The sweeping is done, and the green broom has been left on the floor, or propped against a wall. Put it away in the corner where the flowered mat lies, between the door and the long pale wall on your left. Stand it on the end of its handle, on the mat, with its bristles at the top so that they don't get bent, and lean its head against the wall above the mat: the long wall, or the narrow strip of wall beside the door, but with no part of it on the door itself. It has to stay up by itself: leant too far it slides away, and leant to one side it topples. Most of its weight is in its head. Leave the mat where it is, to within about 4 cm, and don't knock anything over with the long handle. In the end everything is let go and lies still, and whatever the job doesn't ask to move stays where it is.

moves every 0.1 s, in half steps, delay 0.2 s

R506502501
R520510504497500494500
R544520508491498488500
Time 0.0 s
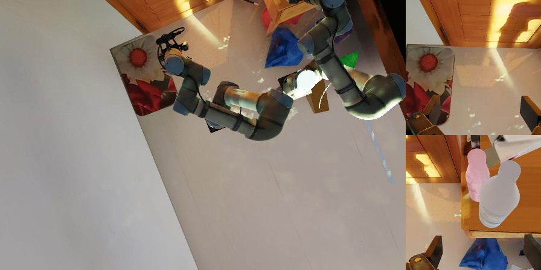C596 R581832406481586546592500538088 L431832346481587546592500539087

R568532510484496480500
R589538508478494478500
R608544503471494477500
R624548495468492480500
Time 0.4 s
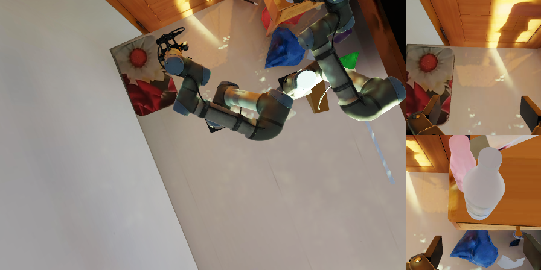C596 R590837408488591540591495540088 L431832346481587546592500539087

R634550485463492484500
R638550474459490491500
R640548461457492499500
R636546449459492507500
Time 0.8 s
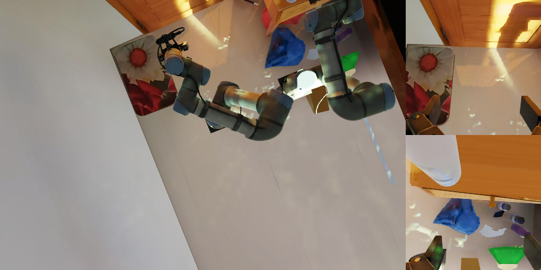C596 R613845406498598520588493546088 L431832346481587546592500539087

R630540439463494514500
R619536434467494518500
R607530431471496523500
R590524433477496526500
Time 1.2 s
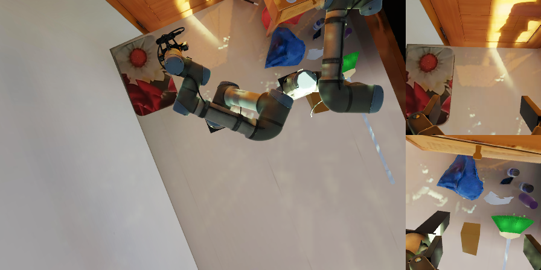C596 R637854397493600494586509550088 L431832346481587546592500539087

R575518439483498527500
R559514448487500523500
R543510460492502518500
R525506475496500511500
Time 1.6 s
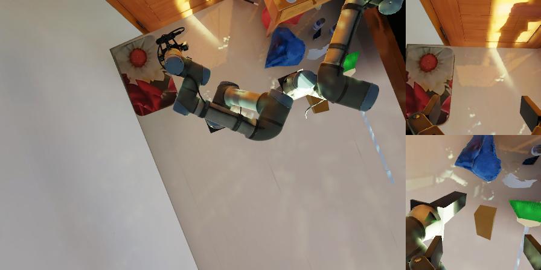C596 R655858383476595479581531549088 L431832346481587546592500539087

R510502490
hold
hold
hold
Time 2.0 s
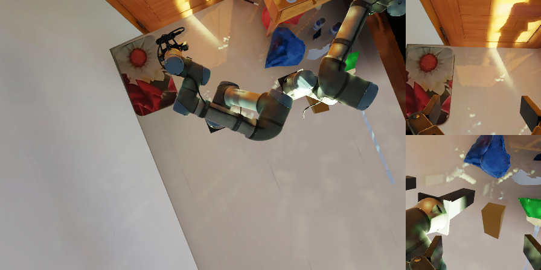C596 R658859380471593478580536548088 L431832346481587546592500539087

hold
R504504505
R516516513502502501500
R531534526503502502500
R550556537507504504500
R569578545509504505500
R587600549510506506500
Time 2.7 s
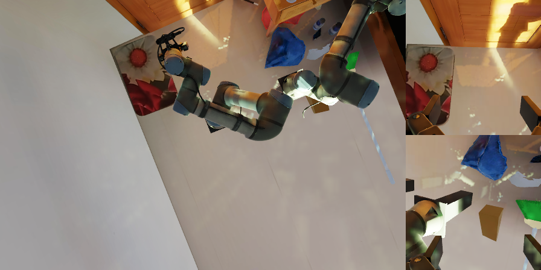C596 R661863384470593479580536548088 L431832346481587546592500539087

R602618547513506505500
R616638539515506506500
R629654528518508505500
R636672511519508503500
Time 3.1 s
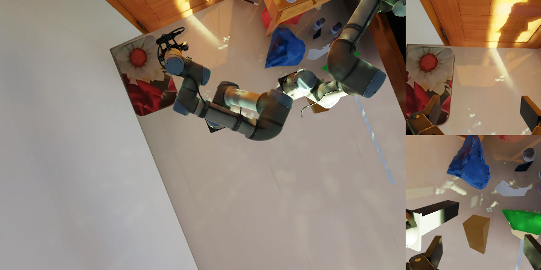C596 R677881392467594487580535548088 L431832346481587546592500539087

R639686493520508502500
R637698471520508502500
R633708450521508500500
R620712427522508498500
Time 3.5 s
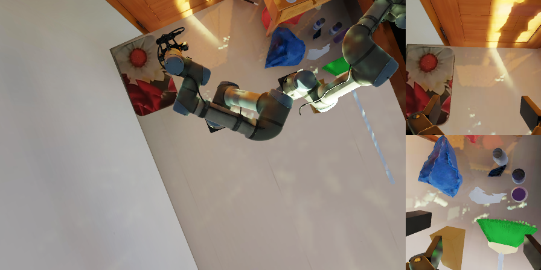C596 R702912394465594501582530548088 L431833346481587546592500539087

R606714408521508496500
R590710392521508496500
R570704381519508495500
R548696373517508494500
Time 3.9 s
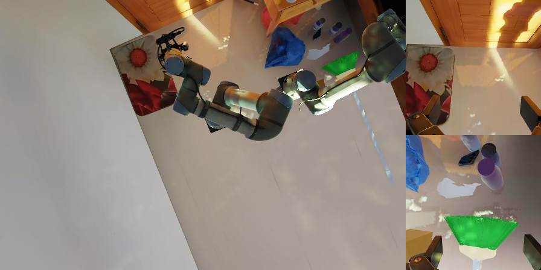C596 R724950381467593515585523547088 L431833346481587546592500539087

R528684371517508491500
R508670374517508491500
R495652381515506490500
R482632389514506492500
